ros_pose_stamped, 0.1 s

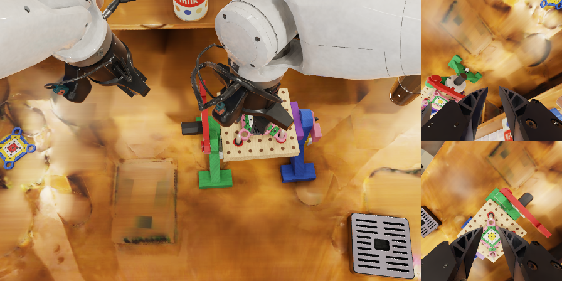R 400 -38 198, -1 1 -100, 71 71 0, 31. L 465 164 220, 21 -17 -96, 67 74 1, 31. Camera 94 39 784, 42 -1 -91, -4 -100 0
right_pose: {position: {x: 0.4003, y: -0.0378, z: 0.1983}, orientation: {x: -0.384, y: -0.923, z: -0.002, w: 0.006}}
right_gripper: {position: 0.0309}
left_pose: {position: {x: 0.4655, y: 0.1637, z: 0.2198}, orientation: {x: 0.356, y: 0.924, z: -0.044, w: 0.130}}
left_gripper: {position: 0.0310}

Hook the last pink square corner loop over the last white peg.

right_pose: {position: {x: 0.3992, y: -0.0348, z: 0.1945}, orientation: {x: -0.364, y: -0.931, z: 0.000, w: -0.004}}
right_gripper: {position: 0.0306}
left_pose: {position: {x: 0.4655, y: 0.1638, z: 0.2198}, orientation: {x: 0.356, y: 0.924, z: -0.045, w: 0.129}}
left_gripper: {position: 0.0312}
